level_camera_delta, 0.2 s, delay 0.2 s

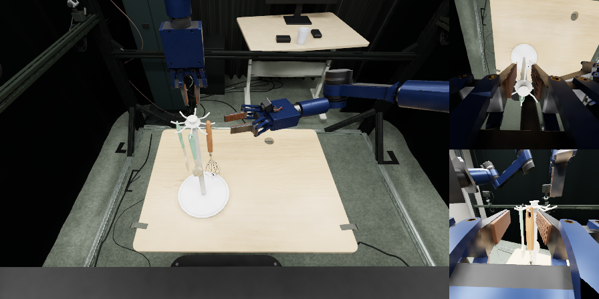R 18 396 416, -95 -4 -31, -31 5 95, 41. L -89 351 463, 0 100 0, 100 0 6, 23. Base. Camera 803, 0 77 64, 100 1 0

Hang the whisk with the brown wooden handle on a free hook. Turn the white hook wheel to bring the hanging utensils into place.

R500499500500500500502 L500496500500500500501
